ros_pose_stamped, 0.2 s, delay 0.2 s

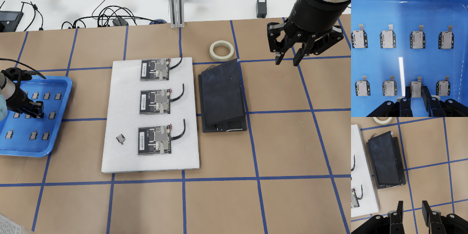R 512 -250 358, 0 -2 -100, -17 -99 2, 34. L 570 549 19, 0 0 -100, -5 -100 0, 24. Camera 188 -11 778, 42 4 -91, -2 -100 -5
right_pose: {position: {x: 0.5122, y: -0.2502, z: 0.3585}, orientation: {x: 0.996, y: -0.085, z: 0.003, w: 0.011}}
right_gripper: {position: 0.0343}
left_pose: {position: {x: 0.5700, y: 0.5486, z: 0.0190}, orientation: {x: -1.000, y: 0.024, z: -0.002, w: 0.000}}
left_gripper: {position: 0.0240}

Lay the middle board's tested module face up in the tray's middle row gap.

right_gripper: {position: 0.0344}
left_pose: {position: {x: 0.5699, y: 0.5482, z: 0.0168}, orientation: {x: -1.000, y: 0.024, z: 0.000, w: -0.002}}
left_gripper: {position: 0.0344}
